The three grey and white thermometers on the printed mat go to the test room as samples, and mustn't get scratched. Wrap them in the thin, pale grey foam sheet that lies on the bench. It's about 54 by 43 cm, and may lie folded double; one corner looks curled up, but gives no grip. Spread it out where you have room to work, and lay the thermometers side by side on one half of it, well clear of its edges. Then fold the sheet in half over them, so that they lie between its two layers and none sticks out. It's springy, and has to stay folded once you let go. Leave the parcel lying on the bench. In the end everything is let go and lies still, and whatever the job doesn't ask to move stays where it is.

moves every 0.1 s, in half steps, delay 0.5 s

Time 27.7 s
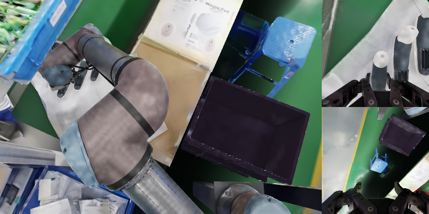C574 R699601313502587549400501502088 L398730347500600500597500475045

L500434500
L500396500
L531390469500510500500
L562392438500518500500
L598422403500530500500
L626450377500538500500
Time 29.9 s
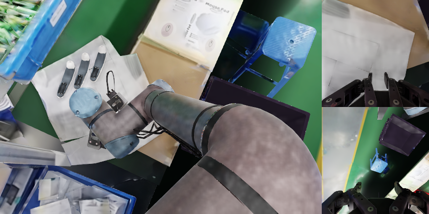C574 R699601313502587549400501502088 L455714290501600500566499425035

L516498485
L506498495
hold
hold
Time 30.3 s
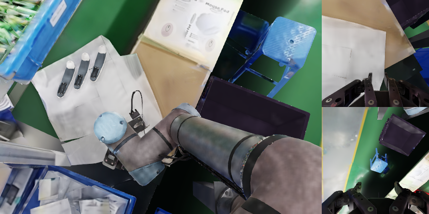C574 R699601313502587549400501502088 L470715276500600500555500417035

hold
hold
hold
hold
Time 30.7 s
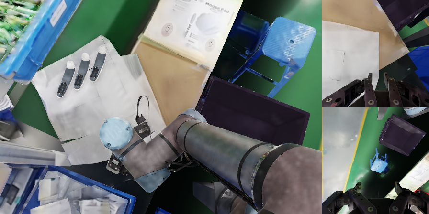C574 R699601313502587549400501502088 L472715273501600500553499415035

hold
L501512501
L501524501
L504550504
L507576505
L507578505
L506576503
L504562502
L504552499
L504538499500500500465
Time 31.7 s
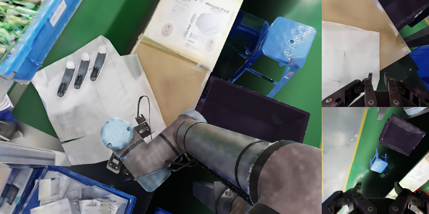C574 R699601313502587549400501502088 L472717274500600500552500415035

L503526497500500500465
L503516497500500500465
L503510497
L503506497499500499476
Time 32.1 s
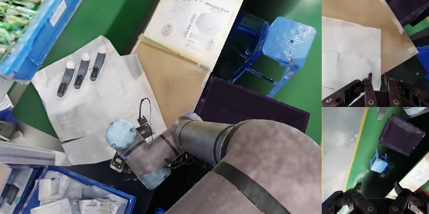C574 R699601313502587549400501502088 L473725275500600500552500415035

L501504499499500499490
L501504499499500499492
L501502499499500499492
L501502499500500500492
